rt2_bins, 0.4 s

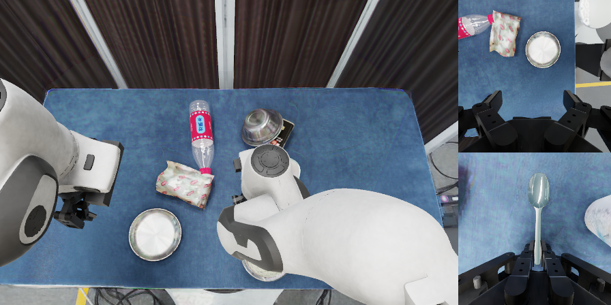R 420 -50 21, 1 1 -100, 33 -94 -1, 8. L 337 257 310, 2 3 -100, -100 2 -2, 85. Camera 207 -3 886, 37 4 -93, 11 -99 0

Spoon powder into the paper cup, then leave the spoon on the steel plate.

0 126 129 146 127 131 125 231 128 128 128 128 128 128 0
